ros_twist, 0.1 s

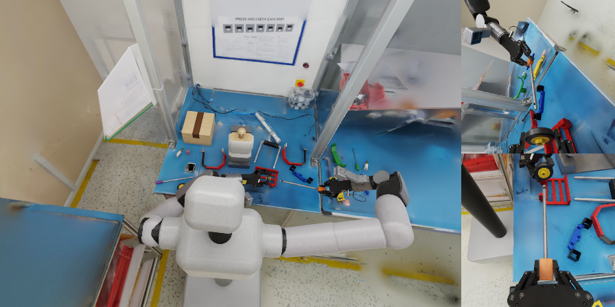R 302 -432 95, 11 69 -71, 99 -17 -1, 22. L 342 -180 88, 27 -92 -29, -45 15 -88, 49. Camera -199 -34 1173, 52 3 -85, 7 -100 1

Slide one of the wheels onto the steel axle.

right_twist: {linear: {x: 0.000, y: 0.000, z: 0.000}, angular: {x: 0.00, y: 0.00, z: 0.00}}
right_gripper: {position: 0.000}
left_twist: {linear: {x: -0.018, y: -0.078, z: -0.002}, angular: {x: -0.06, y: 0.05, z: 0.02}}
left_gripper: {position: 0.007}
